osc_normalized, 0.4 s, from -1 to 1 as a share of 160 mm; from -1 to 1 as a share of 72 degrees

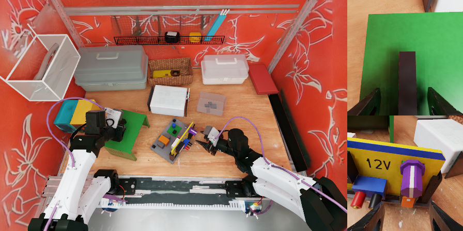R 208 -91 99, 50 79 -37, 86 -49 12, 46. L 235 280 138, 63 -14 -77, -24 -97 -2, 45. Camera -117 12 845, 51 3 -86, 2 -100 -2

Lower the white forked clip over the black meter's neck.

[0.025, 0.043, 0.010, 0.014, -0.009, -0.003, 0.02, 0.001, -0.001, 0.001, -0.002, -0.001, 0.001, 0.04]
